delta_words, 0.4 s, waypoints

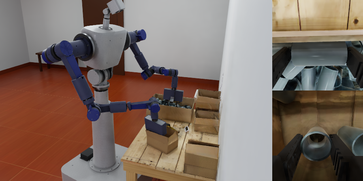R 135 840 1383, 12 98 13, 70 1 -71, 27. L 285 790 1763, -7 99 -12, -94 -2 35, 59. Base. Head 17 63. Camera 893, 0 34 94, 100 0 0

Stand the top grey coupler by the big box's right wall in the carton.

R left 1 down 1 away 2 tipaway 0 open 15 L right 0 close 13 B500500500 E500500
